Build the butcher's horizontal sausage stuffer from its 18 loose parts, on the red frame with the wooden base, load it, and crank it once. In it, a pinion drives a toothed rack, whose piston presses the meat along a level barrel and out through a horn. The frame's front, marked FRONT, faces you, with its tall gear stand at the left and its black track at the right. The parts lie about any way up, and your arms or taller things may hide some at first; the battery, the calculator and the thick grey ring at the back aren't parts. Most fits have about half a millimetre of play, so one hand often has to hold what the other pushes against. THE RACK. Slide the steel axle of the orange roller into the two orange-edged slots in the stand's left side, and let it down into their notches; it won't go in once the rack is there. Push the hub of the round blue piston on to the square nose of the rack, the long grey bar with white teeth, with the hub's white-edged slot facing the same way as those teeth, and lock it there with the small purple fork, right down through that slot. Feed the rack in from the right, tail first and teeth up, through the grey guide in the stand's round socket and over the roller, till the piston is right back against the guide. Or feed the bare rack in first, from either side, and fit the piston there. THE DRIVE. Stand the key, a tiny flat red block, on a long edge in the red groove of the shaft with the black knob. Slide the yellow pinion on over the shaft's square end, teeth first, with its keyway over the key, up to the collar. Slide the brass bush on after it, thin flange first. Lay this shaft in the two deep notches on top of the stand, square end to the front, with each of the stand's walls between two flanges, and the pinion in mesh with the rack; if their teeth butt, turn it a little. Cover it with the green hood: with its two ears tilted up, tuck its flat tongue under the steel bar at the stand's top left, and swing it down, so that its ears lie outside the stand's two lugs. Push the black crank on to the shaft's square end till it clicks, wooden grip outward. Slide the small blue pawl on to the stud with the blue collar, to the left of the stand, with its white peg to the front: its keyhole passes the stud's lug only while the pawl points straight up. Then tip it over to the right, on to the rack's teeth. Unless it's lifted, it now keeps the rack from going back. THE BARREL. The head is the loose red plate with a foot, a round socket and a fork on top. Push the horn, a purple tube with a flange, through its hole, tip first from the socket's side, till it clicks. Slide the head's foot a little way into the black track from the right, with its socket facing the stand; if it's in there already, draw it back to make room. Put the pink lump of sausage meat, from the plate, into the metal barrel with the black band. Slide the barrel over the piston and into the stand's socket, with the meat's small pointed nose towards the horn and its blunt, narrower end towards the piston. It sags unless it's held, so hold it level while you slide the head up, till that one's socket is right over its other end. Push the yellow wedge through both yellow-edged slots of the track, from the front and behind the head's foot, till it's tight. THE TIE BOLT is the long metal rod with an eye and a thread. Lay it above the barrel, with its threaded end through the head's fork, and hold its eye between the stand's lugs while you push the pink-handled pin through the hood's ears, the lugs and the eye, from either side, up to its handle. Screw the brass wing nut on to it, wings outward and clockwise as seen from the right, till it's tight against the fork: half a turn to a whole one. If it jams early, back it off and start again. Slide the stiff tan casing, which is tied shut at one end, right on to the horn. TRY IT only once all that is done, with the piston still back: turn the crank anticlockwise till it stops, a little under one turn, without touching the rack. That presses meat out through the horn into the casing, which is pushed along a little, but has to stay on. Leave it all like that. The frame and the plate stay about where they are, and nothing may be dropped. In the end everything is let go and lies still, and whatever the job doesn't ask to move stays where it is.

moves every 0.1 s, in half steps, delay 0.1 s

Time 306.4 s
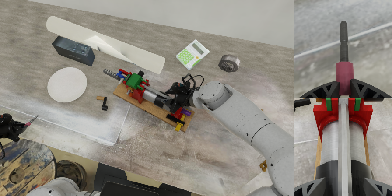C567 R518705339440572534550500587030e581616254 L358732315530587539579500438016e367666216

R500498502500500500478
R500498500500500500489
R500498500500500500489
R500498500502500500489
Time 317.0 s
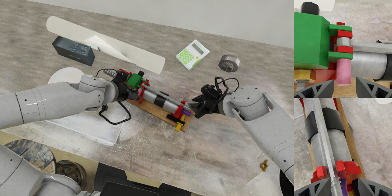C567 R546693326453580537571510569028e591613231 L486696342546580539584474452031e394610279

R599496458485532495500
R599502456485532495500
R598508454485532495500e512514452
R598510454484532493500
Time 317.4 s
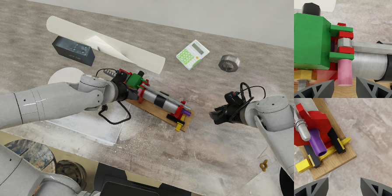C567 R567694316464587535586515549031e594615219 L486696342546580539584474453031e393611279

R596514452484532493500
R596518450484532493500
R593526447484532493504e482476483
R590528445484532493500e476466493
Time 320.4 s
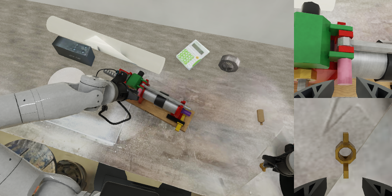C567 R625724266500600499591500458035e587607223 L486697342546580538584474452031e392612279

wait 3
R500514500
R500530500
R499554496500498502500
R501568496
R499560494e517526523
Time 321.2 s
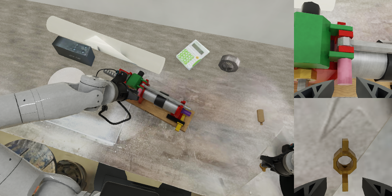C567 R626731266500600500591500459035e590610224 L486697342546580538584474452031e392612279

R497544497e511518522
R500522498500500498465
R500508500500500500465
R498502498500500500479
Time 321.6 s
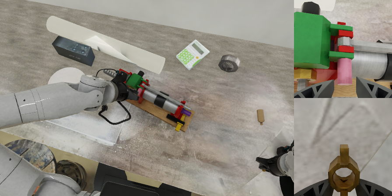C567 R626738266500600500591500459013e592614227 L486697342546580538584474452031e392612279

R500502498500500500495
R500502498500500500495
R500502498500500500495
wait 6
R500484498 L510494490502504502506
R500468498 L518488478504508501506
R480454511507496505495 L544476456509516504520
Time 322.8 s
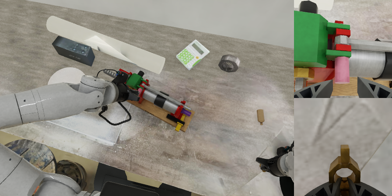C567 R625738265500600501591500459006e592614226 L486696341546580538584475452033e392612279

R459452517516492509495 L563468441513522505517
R430460538531478512495 L586474436516528507531
R412466556544468513495 L596484442518532506523
R402468566547462510495 L605498446518534508528e579478532
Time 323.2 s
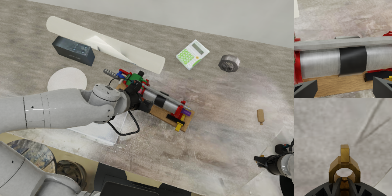C567 R618729270495599513594509468006e588608219 L498691331549578538577481439062e398607279

R405468572548458506495 L608506450518534508518
R408468575549452501495 L602510451516530507510
R414470574551452497495 L595508449513528505500
R418472573551452497495 L569506460511520504500
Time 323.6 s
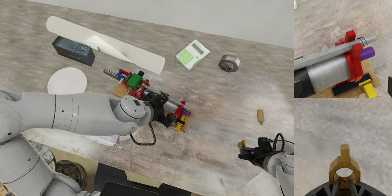C567 R597722287480586547598517510006e588609208 L522691320555575536559496420089e416602285

R421474570548450496495 L545504472506512501500
R425474570548450496495 L520502487
R427472569550450495495 L507500496
R433474566551452497495
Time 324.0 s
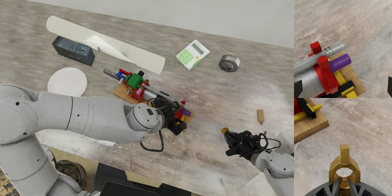C567 R582717300465569563589505545006e593615205 L529692315557575535553499415089e424601286

R434476564551454497495
R437478559553456501495
R438476554554456503495
R443478549552460505495
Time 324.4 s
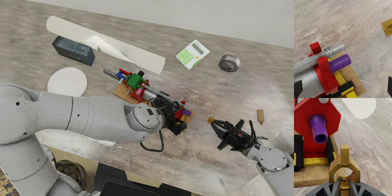C567 R566712313439542567565477573006e602637206 L530692315557575535553499415089e424601286

R447476548553462509495
R450474542552466515495
R451468546556468521495
R460478533541476518495
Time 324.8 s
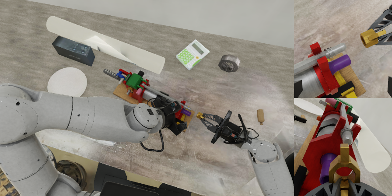C567 R556709319421519558546455577006e603675205 L530691315557574535553499415089e424601286

R474488522525486513495
R490494510511494506495
R499498506
R504498501
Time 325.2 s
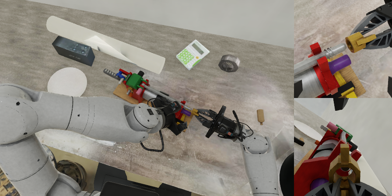C567 R549706324413500549540443571006e596692213 L530691315557574535553499415089e424601286

R502500502
Re496508499
R501502504
R501502506498502502495
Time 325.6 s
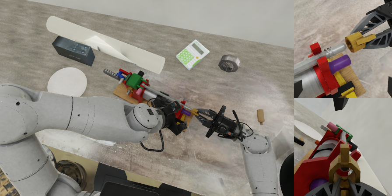C567 R549706324413500549540442571006e596693214 L530691315557574535553499415089e424601286

R501502504
hold
R497498505
R492500508
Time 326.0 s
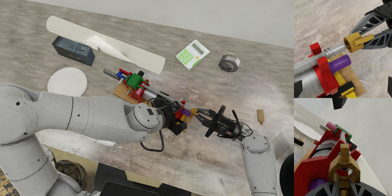C567 R549706324413500550541443571006e595694214 L530691315557574535553499415089e424601286

R486498511
R486498511
R486496509
R486498509
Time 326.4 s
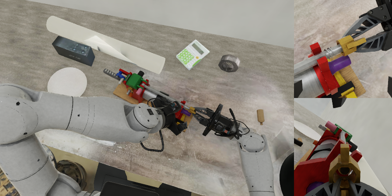C567 R546706326413500550541443571006e594695215 L530691315557574535553499415089e424601286

R491498506
R498498502
R502498502
R503498503
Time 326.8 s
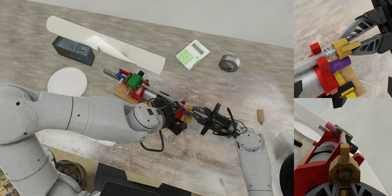C567 R544706327413499549541443571006e594696216 L530691315557574535553499415089e424601286

R503498503
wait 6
R495500503
R489498505
R485498507
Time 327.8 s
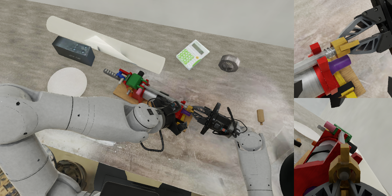C567 R544706327413500550541443571006e594696216 L530691315557574535553499415089e424601286

R485498507502500498495
R491498504
R496498501
hold
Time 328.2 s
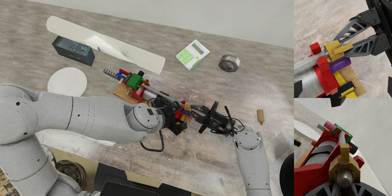C567 R542706328413500550541443571006e593697217 L530691315557574535553499415089e424601286

hold
R498500500491500506495
R500502498480500513495
R499502494463500520495
R498504492451500527495
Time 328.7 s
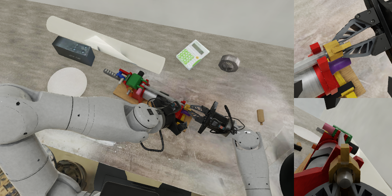C567 R541706328413500550543450575006e593697217 L530691315557574535553499415089e424601286

R498504492445500530495
R496502493443500531495
R496500493443500531495e497504495
R496500491443500531495e494508493
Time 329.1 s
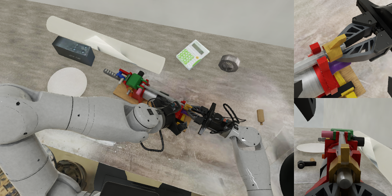C567 R540707326413501550550500587006e595695216 L530691315557574535553499415089e424601286

R498498492444502533495
R500496492446502532495
R500494492446502532495
R498494492444500533495
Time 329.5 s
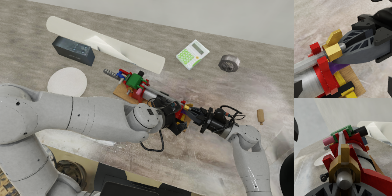C567 R539707324413500549544547576006e594695215 L530691315557574535553499415089e424601286

R499492494445500530495
R499492496447500530495
R502494498462502521495e495508495
R502494500474502514495e497504497
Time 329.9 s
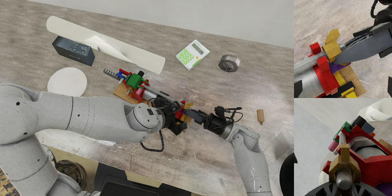C567 R538705323413501549530580553006e594695214 L530691315557574535553499415089e424601286

R502496500488502509495
hold
hold
hold
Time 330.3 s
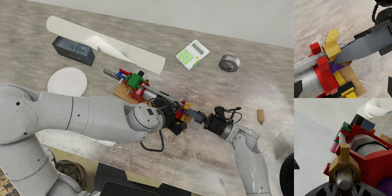C567 R538705323413500549525587543006e594696214 L530691315557574535553499415089e423601286

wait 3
R502500502502500500516 L490490502
R502500502502500500516 L482482504
R517500492500500500513 L465462510
R529500481e520466487 L452448513
R540480485510506492500e527452476 L460452515
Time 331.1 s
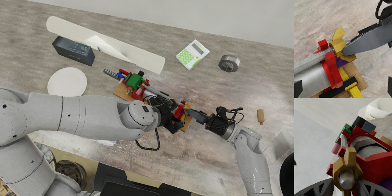C567 R540704322413499550524586544021e595694212 L525687316556575534553499415089e418600284

R539460490519510486500 L473466510
R532422497536516476500 L486484503
R529404504548522467500 L496492501
R521400502551522460507
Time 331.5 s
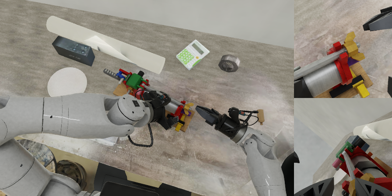C567 R549692322419499559541571557021e600684206 L520681317557574535553499415089e411600280

R516412499548520457507e504464460
R512422497547516453507e493500467
R514424499549516454500
R510434498549514451505
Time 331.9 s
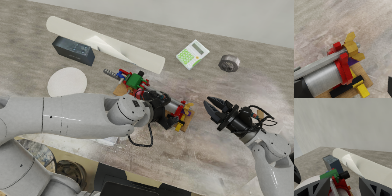C567 R553674323429500570567529568029e601677199 L520681317557574535553499415089e411600280

R507442496547512451500
R503454495546508449500
R501462494544506449500
R499472494544504447505
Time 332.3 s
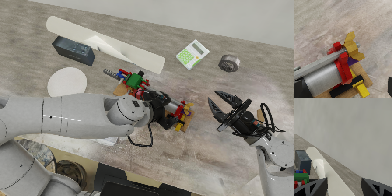C567 R555662322435500576574478564033e599679196 L520681317557574535553499415090e411600280

R499482494544502447505
R497492495544502447506
R495498495544500447500
R493506495544498449500
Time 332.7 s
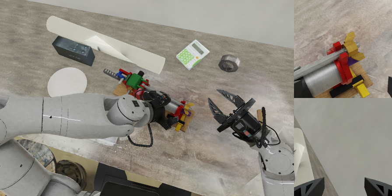C567 R555658321436500577556431547039e599681195 L520681317557574535553499415090e411600280

R493514495544498449500
R493522495541496452500
R493524497539494455500e496506499
R496528501538494459500e496510501
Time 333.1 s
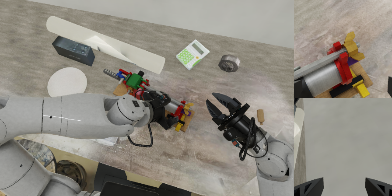C567 R553661320433499575523405519040e597683195 L520681317557574535553499415090e411600280

R496534501535494462500
R496532501532496468500
R496530501530496471500
R496532501529494473500
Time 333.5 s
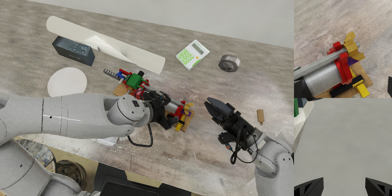C567 R552667320430499571494400494040e595688196 L520681317557574535553499415090e411600280

R497532503529494473500
R497532505529494475500e483534514
R495530503530494477500e487526513
R495540503529494473500
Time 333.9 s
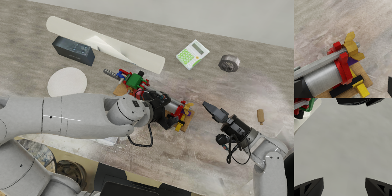C567 R551673320426499567475408471040e591696199 L520681317557574535553499415090e411600280

R495540503531492475500
R495544507534492476500e499508513
R495548507535490474500e525470503
R493566504536488468500
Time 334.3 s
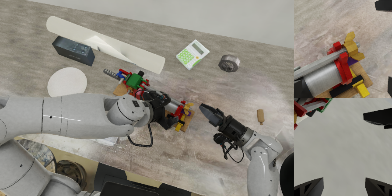C567 R550681320422497563460425447040e588701203 L520681317557574535553499415090e411600280

R493570506538488467500
R493574506542486468500
R493576508546484467500
R496566509534488476500
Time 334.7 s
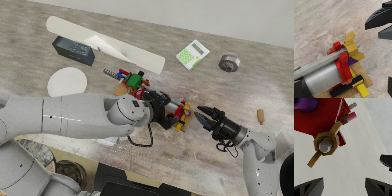C567 R549694321416499554451457424040e591699207 L520681317557574535553499415090e411600280

R495548507523492485500
R497524503513496493500e503500512
R497508503e505494503
hold
